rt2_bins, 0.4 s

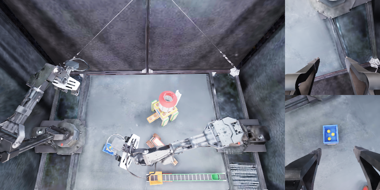R -83 148 164, 25 63 -74, 93 -38 -1, 58. L 187 400 235, 0 0 -100, 34 94 0, 55. Camera -188 18 1056, 40 2 -92, 0 -100 -2

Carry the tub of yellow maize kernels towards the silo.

0 123 134 92 133 125 128 0 128 128 128 128 128 128 17
